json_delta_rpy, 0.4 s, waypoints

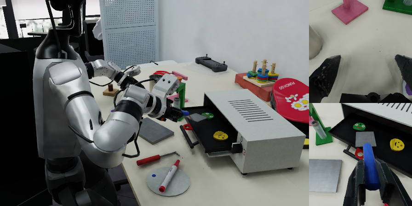R 293 -104 135, 79 35 -50, 41 -91 1, 15. L 305 293 32, 69 -43 -58, -53 -84 -1, 83. Camera -17 -776 510, 30 85 -42, 94 -33 0

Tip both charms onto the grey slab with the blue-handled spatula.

{"right": {"position": {"x": 6.8, "y": 12.3, "z": -2.8}, "rotation": {"roll": -0.5, "pitch": 1.7, "yaw": 0.5}, "grip": 0.00}, "left": {"position": {"x": 0.1, "y": 0.0, "z": 0.1}}}
